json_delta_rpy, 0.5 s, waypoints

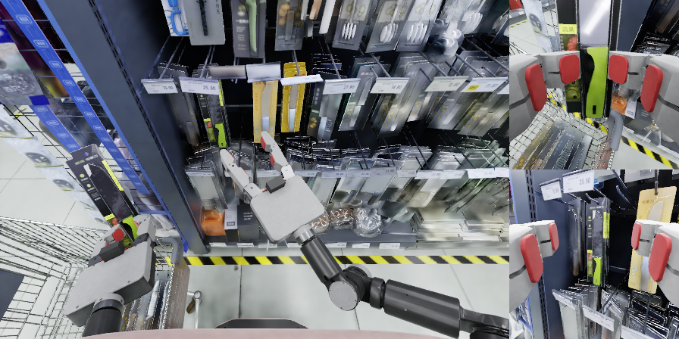R 550 42 989, 85 50 18, 51 -86 1, 106. L 383 358 856, 81 34 -47, 42 -91 7, 22. Base. Camera 80 1 1458, 64 2 -77, 1 -100 -2

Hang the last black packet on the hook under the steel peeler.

{"right": {"position": {"x": 0.0, "y": 0.1, "z": -0.2}, "rotation": {"roll": -0.1, "pitch": 0.0, "yaw": 0.0}}, "left": {"position": {"x": 95.2, "y": -103.0, "z": 4.7}, "rotation": {"roll": 5.2, "pitch": -6.5, "yaw": -15.0}}, "base": {"forward": 0.0, "left": -0.1, "turn_left": 0.0}}
